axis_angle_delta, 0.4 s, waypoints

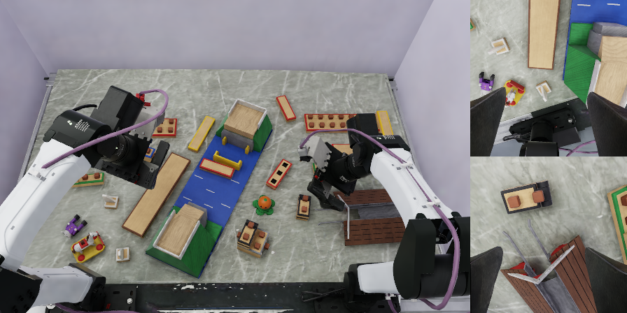R 245 -258 107, 19 40 -90, 91 -41 1, 86. L 227 195 224, 36 -16 -92, -40 -92 1, 86. Camera -189 9 974, 52 -4 -85, -2 -100 3

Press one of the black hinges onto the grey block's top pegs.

right position: 0.0 2.4 -1.4; rotation: 0.34 -0.16 0.93 10.7; gripper: 8.7
left position: 1.9 4.5 -2.3; rotation: 0.04 -0.21 0.98 7.9; gripper: 8.6
